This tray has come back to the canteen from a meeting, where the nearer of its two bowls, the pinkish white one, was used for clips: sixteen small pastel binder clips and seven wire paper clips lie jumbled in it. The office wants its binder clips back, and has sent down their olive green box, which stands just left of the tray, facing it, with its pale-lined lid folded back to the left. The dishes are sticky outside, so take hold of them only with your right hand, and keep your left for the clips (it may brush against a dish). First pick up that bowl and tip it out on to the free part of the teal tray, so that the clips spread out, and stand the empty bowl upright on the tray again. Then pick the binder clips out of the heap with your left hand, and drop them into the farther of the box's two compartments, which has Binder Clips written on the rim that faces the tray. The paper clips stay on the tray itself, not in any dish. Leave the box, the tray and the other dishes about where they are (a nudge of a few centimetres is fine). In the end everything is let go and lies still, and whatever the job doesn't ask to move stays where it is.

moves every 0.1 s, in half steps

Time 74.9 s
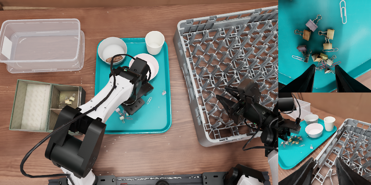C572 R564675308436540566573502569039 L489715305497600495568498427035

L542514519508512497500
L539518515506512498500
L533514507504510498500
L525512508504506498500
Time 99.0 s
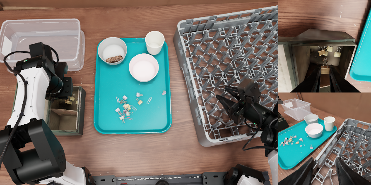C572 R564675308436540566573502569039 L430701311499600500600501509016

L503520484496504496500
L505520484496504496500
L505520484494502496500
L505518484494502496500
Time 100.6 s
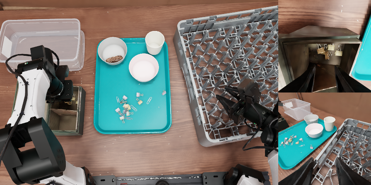C572 R564675308436540566573502569039 L430704309500600498600500507034

hold
hold
hold
L506480500500502500500
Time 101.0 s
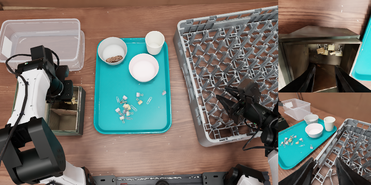C572 R564675308436540566573502569039 L430704309500600497600500507035

L512462501500504500500
L539458511504510500500
L561456529510514501500
L579456532512516503500
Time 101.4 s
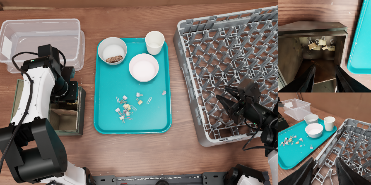C572 R564675308436540566573502569039 L436703307501600492600499500035

L583466532512514503500
L583476532514512501500
L585484529514510501500
L558484523512506501500
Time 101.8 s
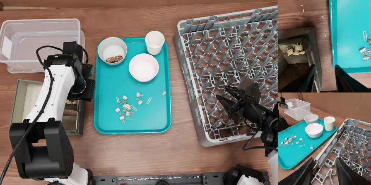C572 R564675308436540566573502569039 L450702310500600493599500490035

L560496519510506499500
L566506519508508499500
L581516516506512500500
L561516507502508500500
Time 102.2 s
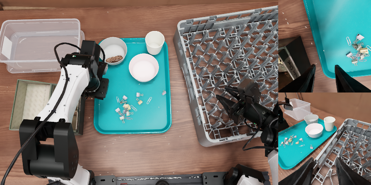C572 R564675308436540566573502569039 L461703313500600498598500482035

L558524503500506500500
L565528505500508500500
L581534508500512500500
L558526503498508500500
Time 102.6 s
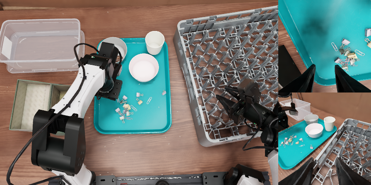C572 R564675308436540566573502569039 L471708314499600497597500474035

L557526506500506500500
L561526511502504500500
L569528515502506500500
L549516512
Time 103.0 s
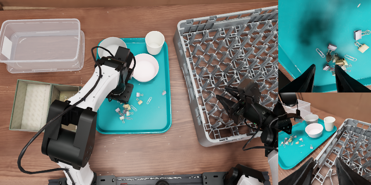C572 R564675308436540566573502569039 L479715313498600494595500469035

L532514520506500500500
L522514524510498497500
L522522520508500499500
L517520509
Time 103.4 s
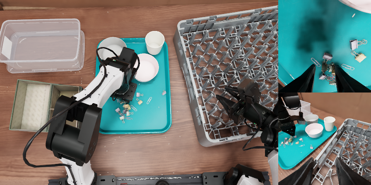C572 R564675308436540566573502569039 L482718315499600497595500469035

L510522501
L506520500
L502522498
L502522496
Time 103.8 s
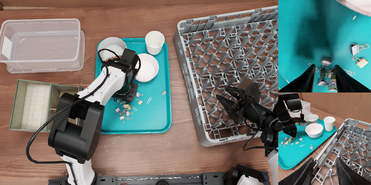C572 R564675308436540566573502569039 L483721316500600498595500468035

L500522498
L500522498
L500516498
L500510496
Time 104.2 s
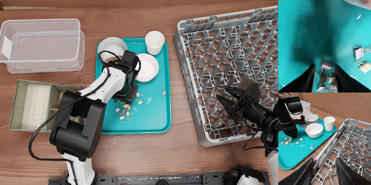C572 R564675308436540566573502569039 L483723316500600498595500468035

L500504498
hold
hold
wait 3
L502502500500500500495
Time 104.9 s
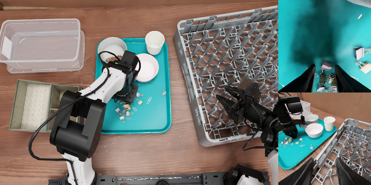C572 R564675308436540566573502569039 L483723316500600498595500469034

L502502500500500500495
L502502500500500500493
L502502498500500500493
L500500500500500500493
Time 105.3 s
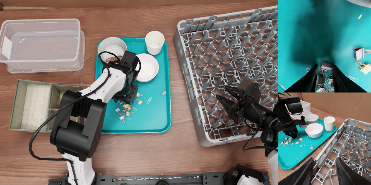C572 R564675308436540566573502569039 L483724316500600498595500469024

L500500500500500500493
L500500500500500500493
L500500500500500500493
L500500500500500500493
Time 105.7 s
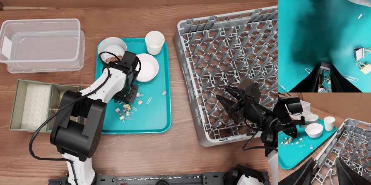C572 R564675308436540566573502569039 L483724315500600498595500469019

L500500500500500500495
L500500500500500500495
L500480506500500500507
L503460510
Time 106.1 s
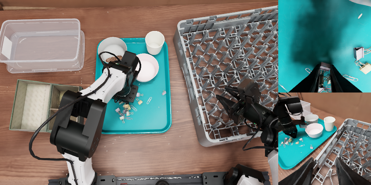C572 R564675308436540566573502569039 L482724314499600496595500469019

L491432511502506500500
L480406522508512497500
L458404523514520495500
L438406529517526493500
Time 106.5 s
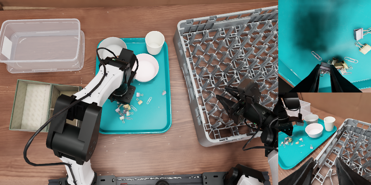C572 R564675308436540566573502569039 L478716312497600492593499464019

L424414524517532493500
L443436519514528495500
L443442511512532495500
L434444503508536497500
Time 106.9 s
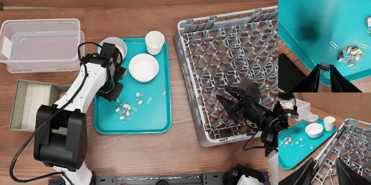C572 R564675308436540566573502569039 L468709313498600494589499454019

L424442500508538497500
L420440502510542497500
L418440501512544497500
L422444500512544497500
